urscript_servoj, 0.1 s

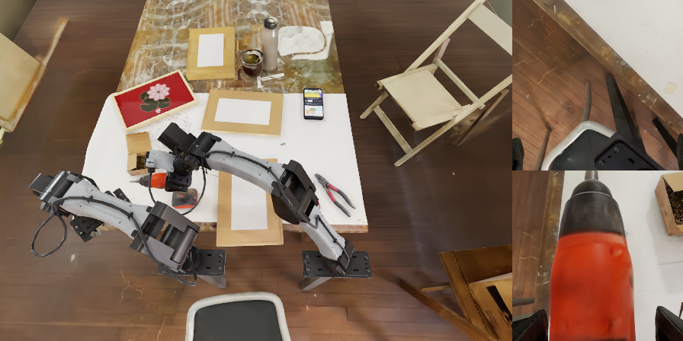R joints 61 127 120 -48 -20 -25, 219 290 168, -5 63 -78, 100 6 -2, 68. L joints 69 73 69 -80 3 24, 87 431 179, 9 9 -99, 70 -71 0, 98. Camera -148 2 933, 46 3 -89, 2 -100 -2
servoj([1.0717, 2.2241, 2.0927, -0.8451, -0.3498, -0.4444]) # right
rq_move(78) # right
servoj([1.2033, 1.2748, 1.2059, -1.3885, 0.0525, 0.4213]) # left
rq_move(1) # left

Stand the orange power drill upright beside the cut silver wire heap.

servoj([1.0766, 2.2515, 2.0611, -0.8570, -0.3198, -0.4340]) # right
rq_move(23) # right
rq_move(0) # left
